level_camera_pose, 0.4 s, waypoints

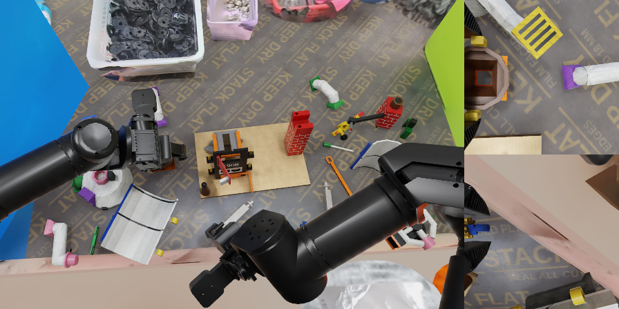R -32 828 165, -33 90 28, -63 -43 65, 31. L -180 826 372, -3 97 26, 99 0 13, 89. Camera 873, 0 91 42, 100 0 0
R492707291467590528437457565031 L455707343497597526599500513089

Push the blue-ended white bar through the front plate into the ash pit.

R490713293467590527437458565032 L455707343496597526599500513048
